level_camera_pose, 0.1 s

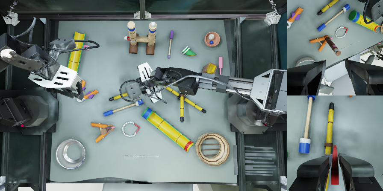R -17 800 100, -49 87 -4, -38 -17 91, 10. L -199 566 41, 33 87 -35, 89 -42 -19, 29. Camera 854, 0 100 7, 100 0 0
R496700275451587496462483591010 L450642260533587465589458481029

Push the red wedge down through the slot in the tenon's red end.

R496694270449586498448471580000 L454639259534586462580453464028
